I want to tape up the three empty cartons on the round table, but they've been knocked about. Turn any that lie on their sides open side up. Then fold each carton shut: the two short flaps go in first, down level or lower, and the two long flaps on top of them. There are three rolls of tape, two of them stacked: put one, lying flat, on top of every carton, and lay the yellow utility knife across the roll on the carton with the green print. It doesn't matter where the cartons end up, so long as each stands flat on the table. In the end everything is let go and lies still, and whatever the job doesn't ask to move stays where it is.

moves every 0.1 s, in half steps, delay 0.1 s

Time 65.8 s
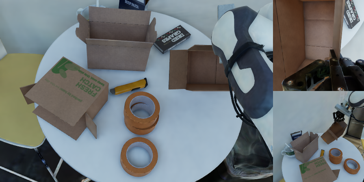C559 R585645379497590543493457590003e556575237

hold
hold
hold
hold
hold
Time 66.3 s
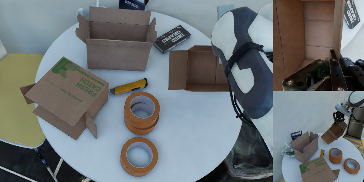C559 R585646379497591542493457590003e556575236

hold
R498496469498498499497
R498496439496496499497
R498494412491494499497
R501492424494494498497
R502490415494492498497
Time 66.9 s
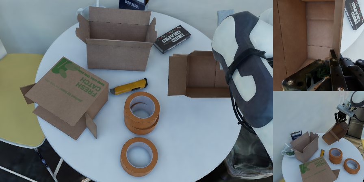C559 R584646373496591540492459591003e555574232

R503494408492490497497
R504496396490490497497
R504496419494492498497
R504494416494492498497
